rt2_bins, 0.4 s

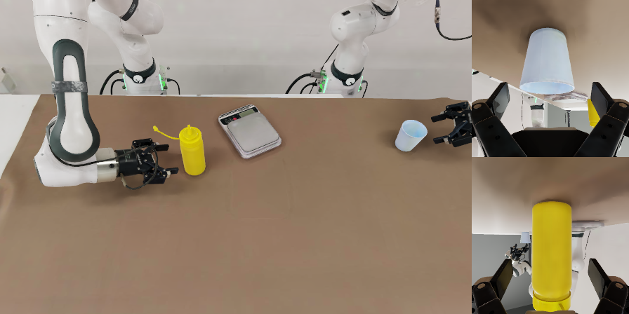R 487 -220 86, -37 85 -37, -92 -40 0, 88. L 382 576 96, -20 -72 -67, 96 -26 -1, 88. Camera 1063 -51 882, -59 1 -81, 1 100 1

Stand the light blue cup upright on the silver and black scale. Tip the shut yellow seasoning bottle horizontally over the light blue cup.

0 114 158 116 128 128 128 0 120 106 107 128 128 128 0
